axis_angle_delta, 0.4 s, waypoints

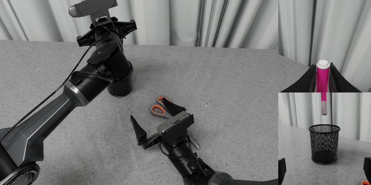R 343 -59 98, 81 59 -2, 59 -81 0, 100. L 519 72 251, 91 24 -34, 30 -94 15, 15. Camera 8 -45 669, 57 3 -82, 5 -100 0

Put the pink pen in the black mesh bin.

right position: 0.0 -0.1 0.3; rotation: 0.54 -0.82 -0.17 0.6
left position: -0.5 -0.5 -1.8; rotation: 0.89 -0.21 -0.40 0.3; gripper: 0.0
